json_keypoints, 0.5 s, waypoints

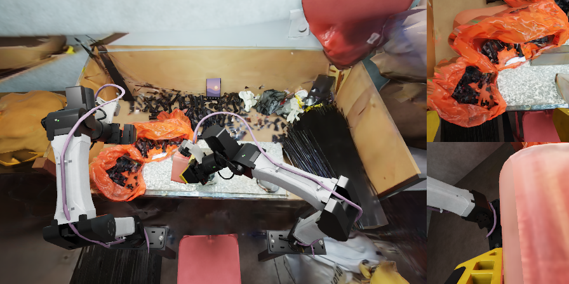R 153 109 263, -19 85 -49, 84 -13 -54, 2. L 271 335 315, 45 -2 -89, -2 -100 1, 94. Camera -126 -3 936, 52 2 -85, 3 -100 -1
{"right": {"points": [175.6, 7.3, 322.6, 144.0, 110.6, 269.1, 162.3, 107.8, 257.4]}, "left": {"points": [216.6, 336.8, 422.0, 269.5, 277.7, 315.3, 271.9, 392.0, 314.5]}}

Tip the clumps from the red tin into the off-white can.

{"right": {"points": [133.3, -15.1, 289.6, 134.5, 103.7, 270.1, 153.6, 100.9, 264.6]}, "left": {"points": [216.6, 336.8, 422.1, 269.5, 277.5, 315.5, 271.9, 391.9, 314.6]}}
